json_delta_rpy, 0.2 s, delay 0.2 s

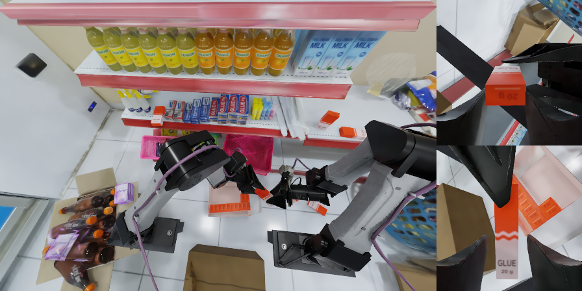R 163 -183 309, 7 90 -44, 75 -34 -57, 46. L 189 -134 318, -3 -83 -56, 34 -54 77, 40. Camera 58 4 976, 45 8 -89, 10 -99 -4

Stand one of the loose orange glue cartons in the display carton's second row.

{"right": {"position": {"x": 2.7, "y": -10.3, "z": 8.6}, "rotation": {"roll": 0.0, "pitch": 0.2, "yaw": 0.0}}, "left": {"position": {"x": -0.4, "y": 1.3, "z": -0.5}, "rotation": {"roll": 0.2, "pitch": -0.3, "yaw": -0.3}, "grip": 0.40}}
